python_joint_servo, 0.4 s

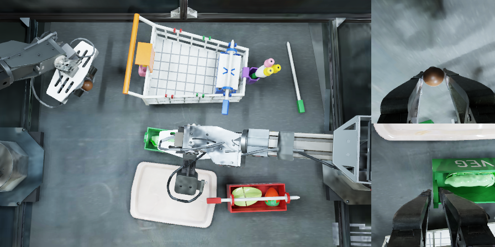R joints -7 24 -1 0 67 -87, 54 -23 65, 0 -2 -100, 14 99 -2, 9. L joints 46 2 35 0 54 -105, 213 254 56, -2 2 -100, 86 -51 -2, 26. Camera 0 1 862, 14 -1 -99, 0 -100 1
right.servo_j([-0.121, 0.421, -0.012, -0.004, 1.163, -1.527])
right.gripper.move(0.009)
left.servo_j([0.804, 0.035, 0.612, 0.008, 0.938, -1.829])
left.gripper.move(0.026)

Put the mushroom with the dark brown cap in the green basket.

right.servo_j([-0.121, 0.391, -0.024, -0.002, 1.196, -1.536])
right.gripper.move(0.024)
left.servo_j([0.804, 0.022, 0.598, 0.013, 0.941, -1.833])
left.gripper.move(0.021)
